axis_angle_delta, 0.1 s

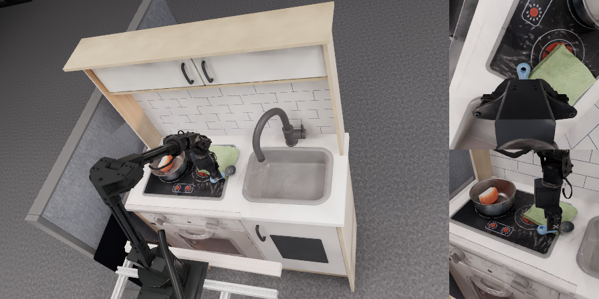R 308 -48 47, 1 -1 -100, 85 52 0, 35. Camera -183 -507 896, 51 41 -76, 25 -91 -32

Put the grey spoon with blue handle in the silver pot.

position: -0.1 -0.1 -0.7; rotation: 0.33 -0.94 -0.01 0.2; gripper: 3.6
